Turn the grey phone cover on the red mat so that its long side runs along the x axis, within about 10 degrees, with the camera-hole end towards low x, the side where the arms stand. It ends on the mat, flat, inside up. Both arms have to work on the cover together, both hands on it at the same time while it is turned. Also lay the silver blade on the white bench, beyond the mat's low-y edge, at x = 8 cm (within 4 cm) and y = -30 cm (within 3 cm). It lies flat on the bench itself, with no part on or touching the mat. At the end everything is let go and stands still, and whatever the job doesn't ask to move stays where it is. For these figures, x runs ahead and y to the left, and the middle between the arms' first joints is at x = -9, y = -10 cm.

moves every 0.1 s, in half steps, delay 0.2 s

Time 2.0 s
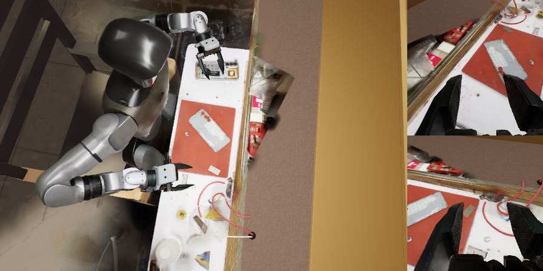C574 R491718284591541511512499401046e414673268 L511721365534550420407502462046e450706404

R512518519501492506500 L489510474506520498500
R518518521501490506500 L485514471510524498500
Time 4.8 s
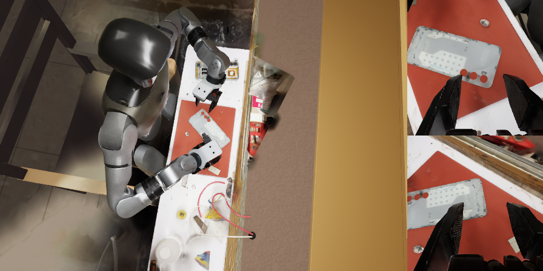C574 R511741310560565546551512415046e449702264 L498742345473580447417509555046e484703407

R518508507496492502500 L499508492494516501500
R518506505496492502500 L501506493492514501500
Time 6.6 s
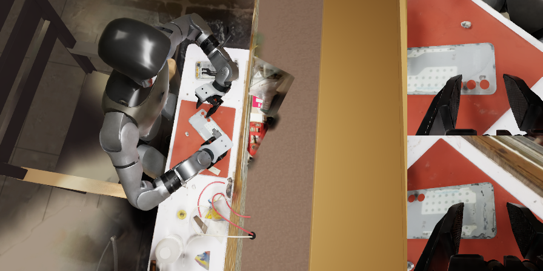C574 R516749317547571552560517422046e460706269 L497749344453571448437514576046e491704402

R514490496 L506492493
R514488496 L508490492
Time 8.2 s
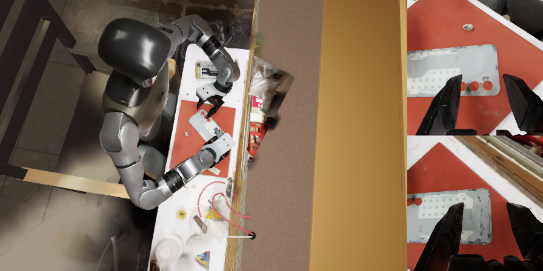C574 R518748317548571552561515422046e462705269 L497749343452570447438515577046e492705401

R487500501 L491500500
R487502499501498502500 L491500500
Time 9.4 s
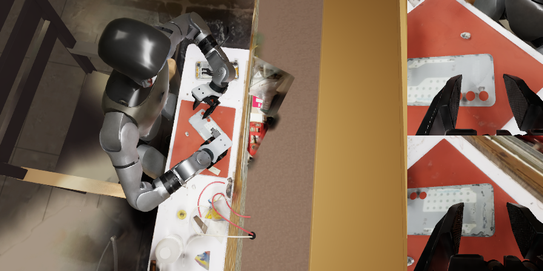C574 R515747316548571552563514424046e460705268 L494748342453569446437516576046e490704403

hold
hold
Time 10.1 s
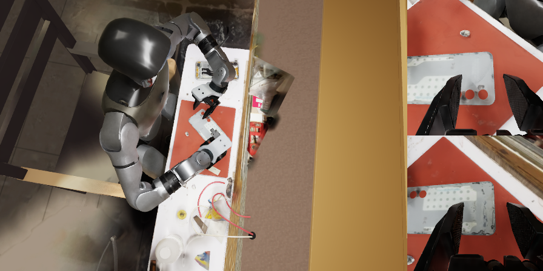C574 R515748316547571552562515423046e460705268 L494748343453570446436515576046e490704403

R500512504 L493512499
R500512504 L493512499
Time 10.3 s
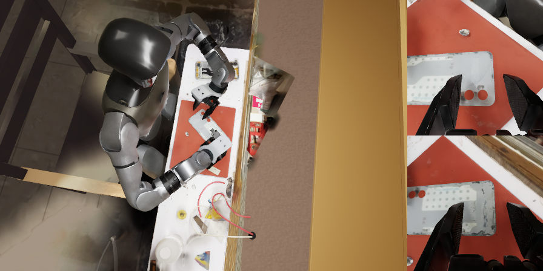C574 R515749316547571552562515423046e460705268 L494749343453570446436515576046e490704403

R500510504 L495512498
R500510504 L496512500
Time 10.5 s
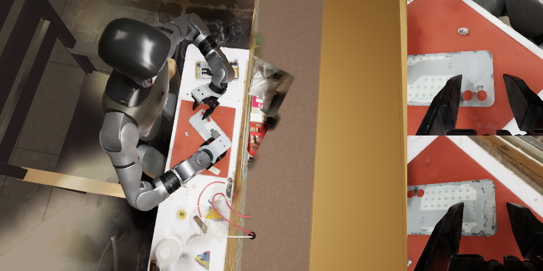C574 R515749316547571552562515423046e460705268 L493750343453570446436516576046e490705403

R500512504 L496512500
R500510504 L497510499
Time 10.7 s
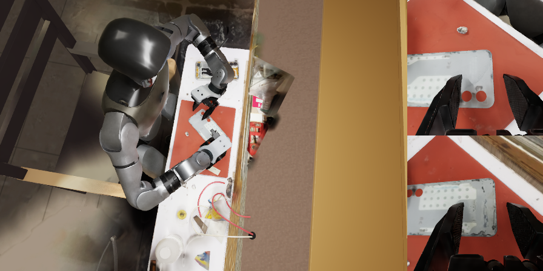C574 R515750316547571552562515423046e460706268 L493751343453570446436516575046e490705403

R502512504 L497510499
R502512504 L497512499
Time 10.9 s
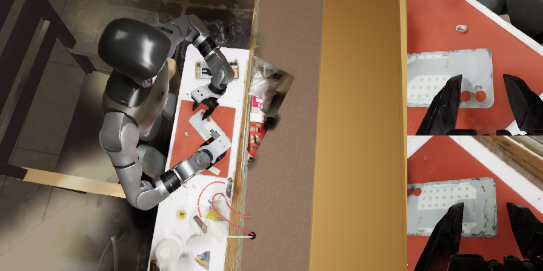C574 R515751316547571552562515423046e460706269 L493752343453570446436516575046e489706402

R500510504 L497508497
R497512503 L497508497
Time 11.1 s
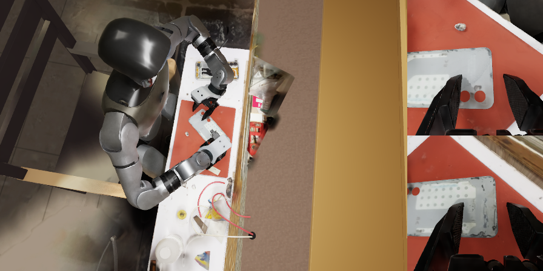C574 R515752316547571553562515423046e459706269 L493753343453570446436515575046e489706402

R500500500500500500500 L500500500
hold
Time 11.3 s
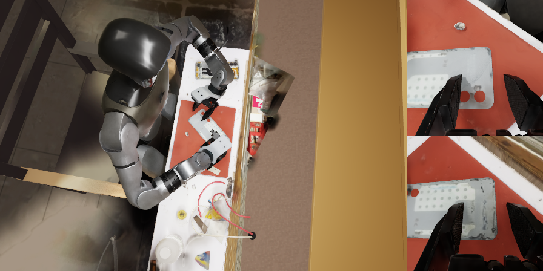C574 R516752317548570553562515423046e460707269 L493753343453570446437516576046e489706402

hold
hold
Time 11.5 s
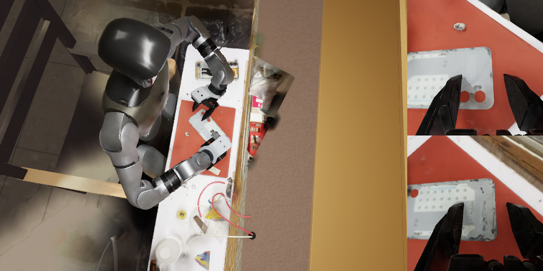C574 R516752317548570553562515423046e459707269 L493753343453570446437516576046e489706402

R497502503 L503502497
R494502507 L504502494
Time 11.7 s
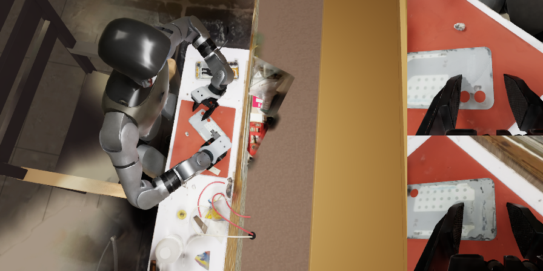C574 R516752316548570553562515423046e459707269 L493753343453570446437516576046e489706402

R492502508 L507502491
R491502510 L509502490
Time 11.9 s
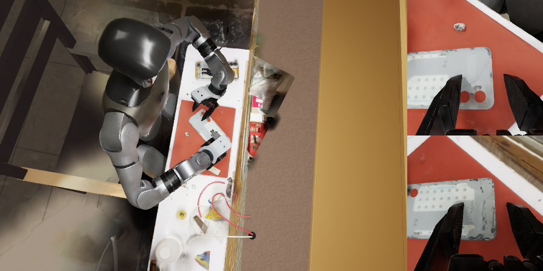C574 R516752316548570552562515423046e459707269 L493753343452570447437516576046e490706402

R490502513 L512500486
R489502516501496502500 L513500484
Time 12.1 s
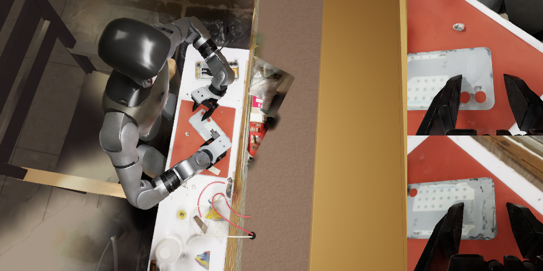C574 R515752316549570552562514423046e459707269 L493753343451570448438515577046e490707401

R487502516 L514500483
R486502519 L508500488
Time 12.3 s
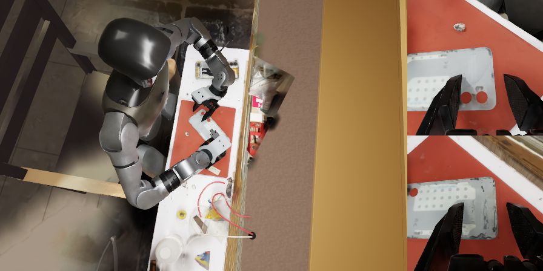C574 R515752317549570551562513423046e459707269 L493753343451570448438514577046e490707401

R486502519 L506500489
R489502516 L505502491
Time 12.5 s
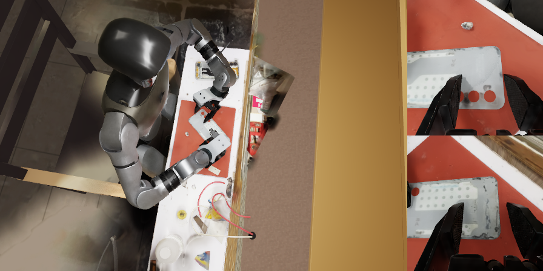C574 R515752317549571551562513423046e459707269 L495753341453570446437515576046e491707400

R492502512 L502502495
R492502512 L502500495
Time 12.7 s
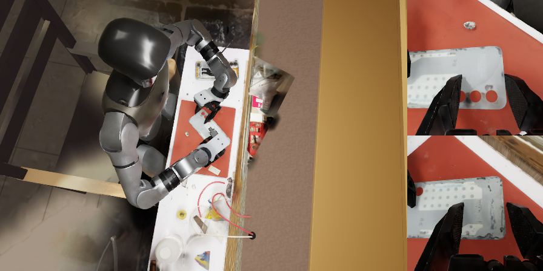C574 R514752318549571551562513423046e459707269 L495753340453570447437515576046e491708399

R492502512 L502500495
R492502512 L502500495
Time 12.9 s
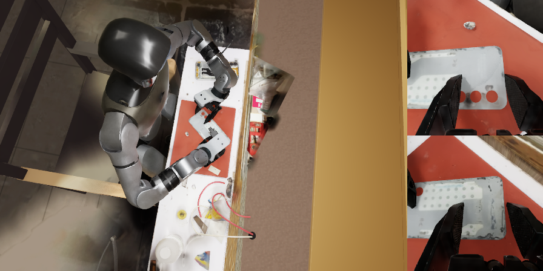C574 R514752318549571551562513423046e459707269 L495753340452570447437515576046e492708399

R491502510 L502500495
R493502509 L502500495
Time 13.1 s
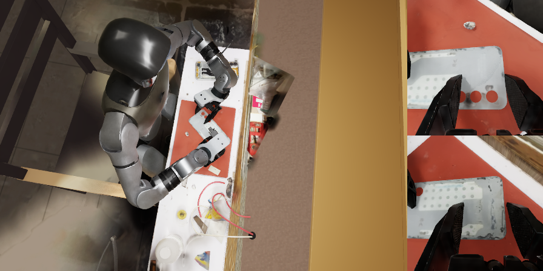C574 R514752318549571551562513423046e459707269 L495753340452570447437515576046e492708399

R493502509 L502500495
R492502508 L500500496
R492494508 L502494495
R491488508 L504486494
R495486519502484504500 L498484496499486498500
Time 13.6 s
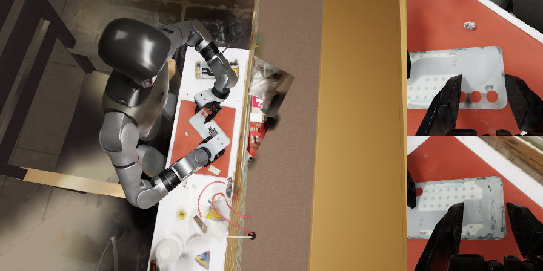C574 R514752318549571551562512423046e459707269 L495753340452570447437515576046e492708399

R504484529503472501500 L497484493495472498500
R507492521503476501500 L500484491495474498500
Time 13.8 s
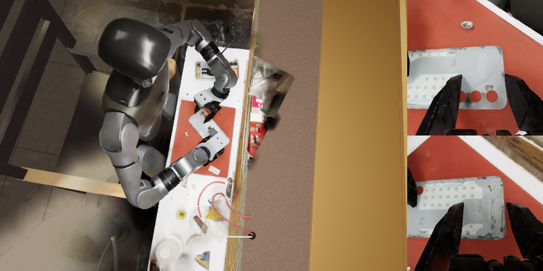C574 R513751319548571551563513423046e459707269 L495753341452571449437512576046e491707400

R505500517500478500500 L503486488492476497500
R507498521502476499500 L506488489494474496500
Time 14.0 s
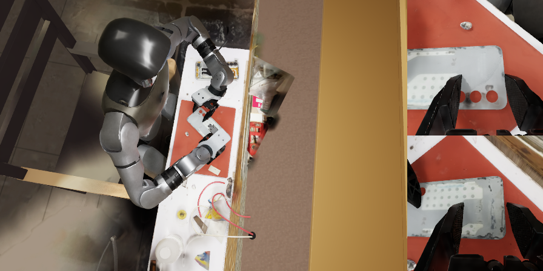C574 R514750321543571556569514429046e462706270 L493753342456571445431512571046e489706402

R506498519500476500500 L504488489494474496500
R505500517502478499500 L506488489493476494500
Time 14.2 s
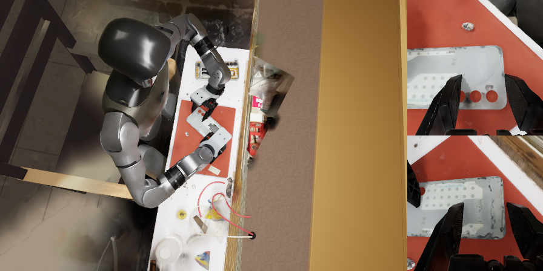C574 R514750322539571558573514433046e464705270 L493753342459571443426511567046e487705404

R505500517500478500500 L506488489493476494500
R506498519502478499500 L509488490493478494500
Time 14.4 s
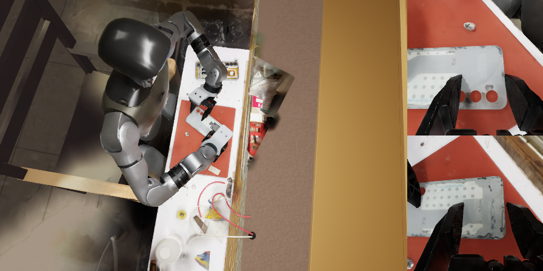C574 R515750324535571561578514438046e466705271 L492753342463571440422511561046e485705406

R505498515500480500500 L510488489495480493500
R504498514502482499500 L510490489496482495500
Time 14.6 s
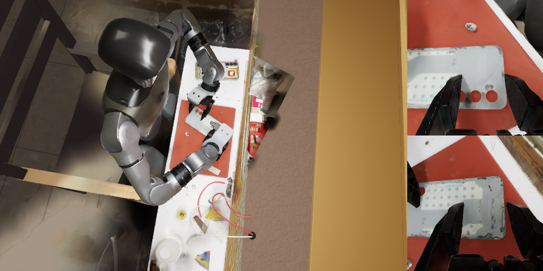C574 R515750325531571563581514443046e468704272 L492753342467571438418511556046e483704407

R504498514500484500500 L509490492496482495500
R502498514502484499500 L509490492495484493500
